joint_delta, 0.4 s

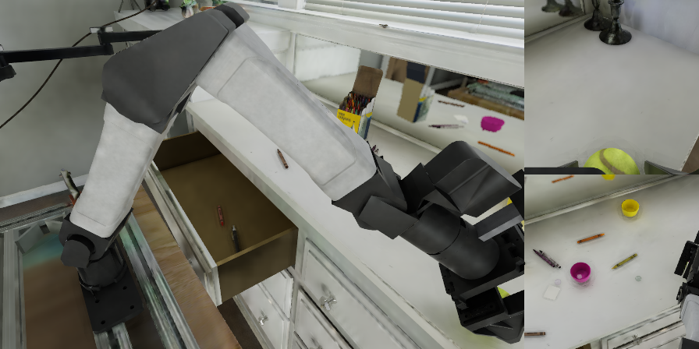R joints -43 123 81 11 6 4, 407 -402 38, 55 -66 -51, -77 -64 0, 72. Camera 30 -409 400, 48 68 -56, 82 -58 0

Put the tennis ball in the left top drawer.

R498505494503491491501
